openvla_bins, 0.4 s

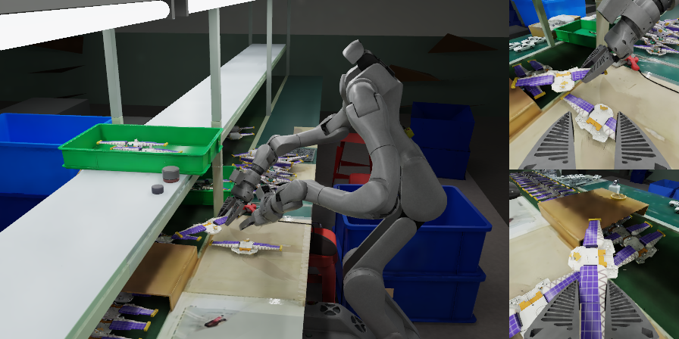R -128 210 2100, -54 81 -21, -65 -25 71, 47. L -12 215 1947, -38 38 85, 88 -14 46, 77. Camera 1013, 0 -94 -34

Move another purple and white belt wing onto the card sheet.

163 124 109 130 76 107 4 116 118 104 124 178 141 168
